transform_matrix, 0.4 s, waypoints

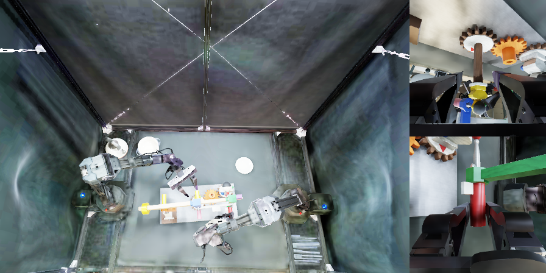R -74 -132 97, 52 -69 -50, 4 -56 83, 19. L 32 58 110, -54 -46 -70, 65 -76 -1, 43. Camera -232 12 1256, 45 -1 -90, 1 -100 2
right matrix: 0.852 0.045 0.522 -0.074 0.453 -0.563 -0.691 -0.132 0.263 0.825 -0.500 0.097; gripper: 0.019
left matrix: 0.529 0.654 -0.541 0.032 0.465 -0.756 -0.460 0.058 -0.710 -0.009 -0.704 0.110; gripper: 0.043

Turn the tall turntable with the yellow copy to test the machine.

right matrix: 0.853 0.044 0.520 -0.079 0.445 -0.581 -0.681 -0.127 0.272 0.812 -0.516 0.094; gripper: 0.000
left matrix: 0.532 0.654 -0.537 0.033 0.470 -0.756 -0.456 0.059 -0.704 -0.010 -0.710 0.108; gripper: 0.044
